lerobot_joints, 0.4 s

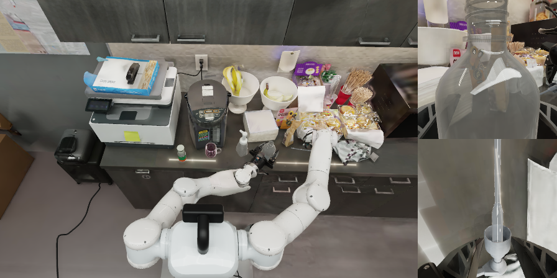R joints -21 -40 40 -35 -42 -7 68, 554 -620 41, 30 -32 -90, 93 -11 35, 29. L joints 29 -108 10 -45 -68 -19 27, 538 -338 91, 74 -67 0, -67 -74 0, 63. Camera -174 -25 1209, 57 2 -82, 2 -100 -1
{"right_j1.pos": -21.4, "right_j2.pos": -39.9, "right_j3.pos": 39.5, "right_j4.pos": -35.3, "right_j5.pos": -42.0, "right_j6.pos": -7.1, "right_j7.pos": 67.8, "right_grip.pos": 33, "left_j1.pos": 29.1, "left_j2.pos": -108.0, "left_j3.pos": 9.6, "left_j4.pos": -45.0, "left_j5.pos": -68.4, "left_j6.pos": -19.2, "left_j7.pos": 27.3, "left_grip.pos": 72}

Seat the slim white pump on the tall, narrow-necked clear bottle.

{"right_j1.pos": -21.2, "right_j2.pos": -38.0, "right_j3.pos": 40.1, "right_j4.pos": -39.6, "right_j5.pos": -41.4, "right_j6.pos": -6.0, "right_j7.pos": 70.7, "right_grip.pos": 17, "left_j1.pos": 29.1, "left_j2.pos": -108.0, "left_j3.pos": 9.6, "left_j4.pos": -45.0, "left_j5.pos": -68.4, "left_j6.pos": -19.2, "left_j7.pos": 27.3, "left_grip.pos": 44}
